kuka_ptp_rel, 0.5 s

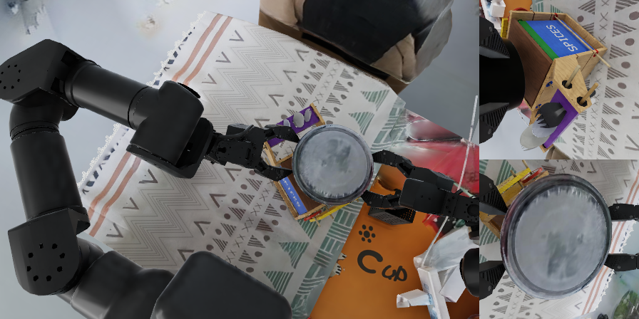R joints -76 -77 72 -120 -34 18 64, 424 -155 234, 7 60 -80, 94 23 25, 63. L joints -88 52 -71 -138 -84 -63 -19, 379 11 240, 37 -62 -69, 93 25 27, 60. Camera 164 18 1035, 19 11 -98, 49 -87 0

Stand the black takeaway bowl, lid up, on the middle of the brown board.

R: PTP_REL {A1 1.00, A2 0.03, A3 0.71, A4 0.37, A5 0.80, A6 -1.09, A7 -0.91}
R: GRIP(62.0)
L: PTP_REL {A1 1.47, A2 0.33, A3 -0.87, A4 -0.62, A5 -2.18, A6 0.78, A7 0.16}
L: GRIP(59.6)
